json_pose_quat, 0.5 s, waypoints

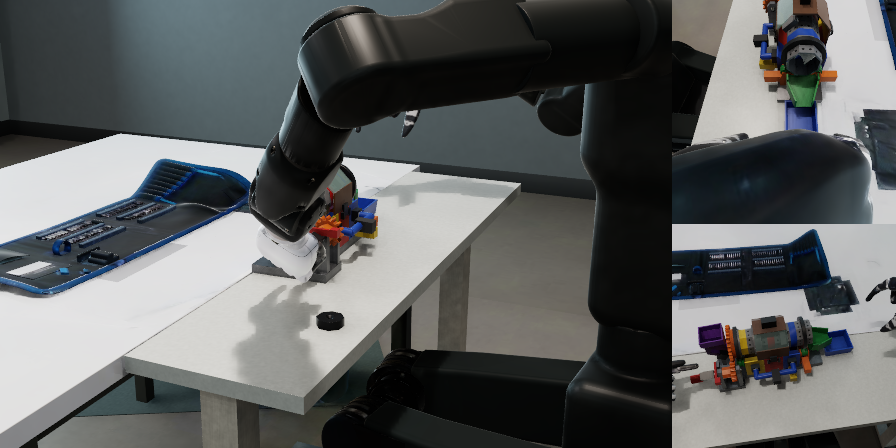R 508 -176 152, -12 63 -77, 98 17 0, 77, tips -34 72 169, -36 163 177, -33 94 115, -52 95 113, -70 99 108. L 415 226 117, 29 -94 15, 44 0 -90, 81, tips 2 75 166, 4 170 177, 14 99 111, 32 102 111, 50 107 111. Camera -226 1169 466, 50 -81 -30, -85 -53 0
{"right": {"position": [0.508, -0.176, 0.152], "rotation": [0.264, -0.604, -0.719, -0.219], "gripper": 0.077, "thumb": [-0.034, 0.072, 0.169], "index": [-0.036, 0.163, 0.177], "middle": [-0.033, 0.094, 0.115], "ring": [-0.052, 0.095, 0.113], "little": [-0.070, 0.099, 0.108]}, "left": {"position": [0.415, 0.226, 0.117], "rotation": [0.271, 0.043, 0.652, -0.707], "gripper": 0.081, "thumb": [0.002, 0.075, 0.166], "index": [0.004, 0.170, 0.177], "middle": [0.014, 0.099, 0.111], "ring": [0.032, 0.102, 0.111], "little": [0.050, 0.107, 0.111]}}

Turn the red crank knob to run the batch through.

{"right": {"position": [0.509, -0.177, 0.155], "rotation": [0.263, -0.605, -0.719, -0.220], "gripper": 0.081, "thumb": [-0.034, 0.073, 0.169]}, "left": {"position": [0.386, 0.222, 0.089], "rotation": [0.269, 0.041, 0.654, -0.706], "gripper": 0.086}}
